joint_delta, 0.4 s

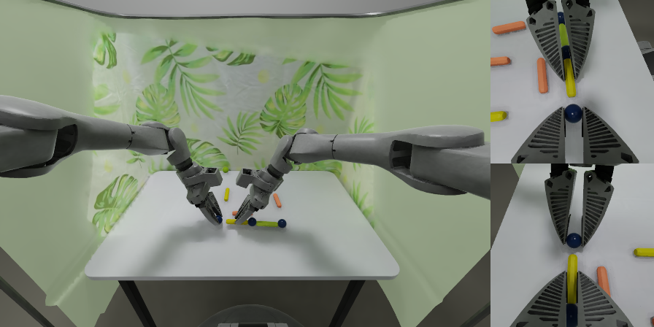R joints 11 -26 -99 -71 43 -28 50, 421 49 39, -1 50 -87, 100 1 0, 17. L joints -23 37 120 -68 -41 6 -60, 425 130 40, -6 -37 -93, -99 15 0, 31. Base. Camera -121 23 596, 87 0 -50, 0 -100 0

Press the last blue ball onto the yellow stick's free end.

R500500500500500500500483 L503500501497500500505469 B500500500
